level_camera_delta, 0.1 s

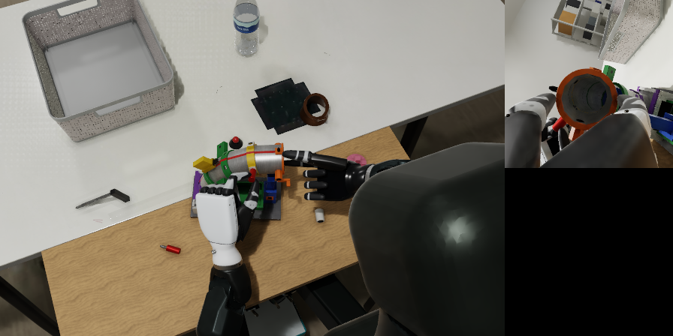R 66 932 525, -94 -2 35, 8 96 28, 61, tips -19 32 218, -12 106 212, -21 60 145, -42 70 137, -64 81 133. L 2 906 474, 67 -27 69, -65 -67 36, 12, tips 25 101 183, 18 136 181, 26 99 132, 45 106 120, 66 117 112. Camera 1107, 0 88 48, 100 0 0

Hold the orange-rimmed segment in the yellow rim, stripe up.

R499500497500499500455i500500500 L501501500495494503488t500500500
